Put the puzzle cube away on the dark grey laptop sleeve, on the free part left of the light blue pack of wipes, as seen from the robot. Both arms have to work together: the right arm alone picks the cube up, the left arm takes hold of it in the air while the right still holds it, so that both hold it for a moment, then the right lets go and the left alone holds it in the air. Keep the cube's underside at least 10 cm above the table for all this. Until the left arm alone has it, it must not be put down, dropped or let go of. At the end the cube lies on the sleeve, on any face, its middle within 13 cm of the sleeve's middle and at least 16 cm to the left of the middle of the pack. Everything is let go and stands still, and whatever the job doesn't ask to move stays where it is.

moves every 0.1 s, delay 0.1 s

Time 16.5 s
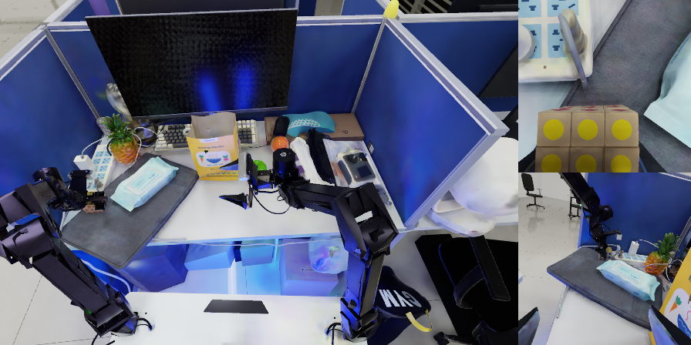C551 R472652362400506498497480598087 L357697374497588548600500507076

L496498499
L496498498
L496498499
L497498499
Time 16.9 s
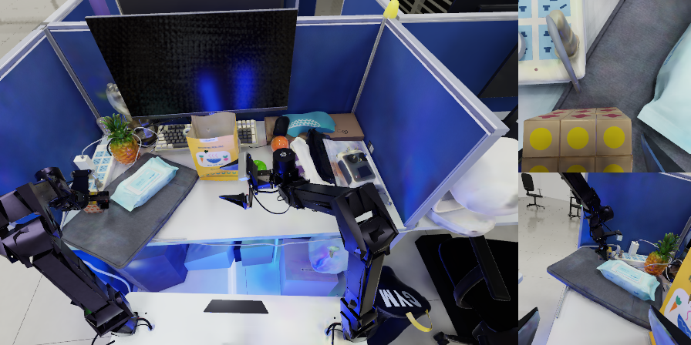C551 R472652362400506498497480598087 L357697374496588548600500507078

L498487493
L500477487
L502464477
L505457470
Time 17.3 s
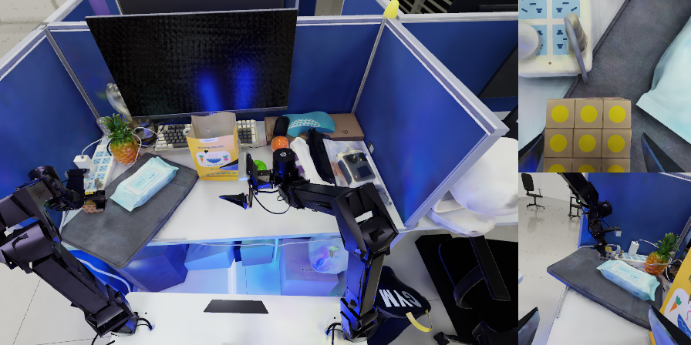C551 R472652362400506498497480598087 L356689369495588548600501510078

L510460461
L514467455
L514480459
L513487466
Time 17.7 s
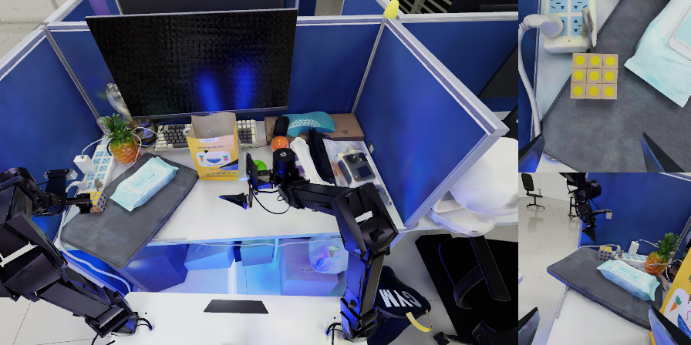C551 R472652362400506498497480598087 L359675354493587549599502510078

L509496482
L505499494
L503502500
L503502501
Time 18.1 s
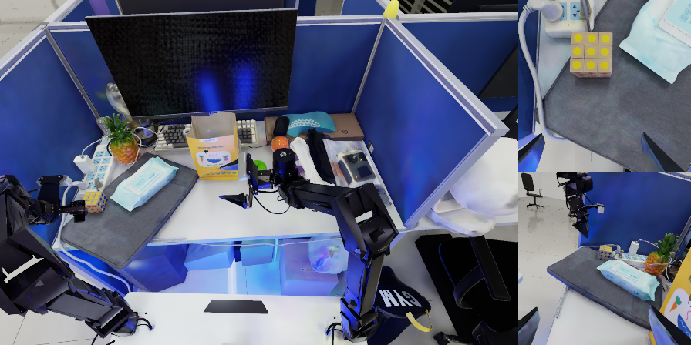C551 R472652362400506498497480598087 L360673349494587548599501510078

L503502501
L502501501
hold
hold
hold
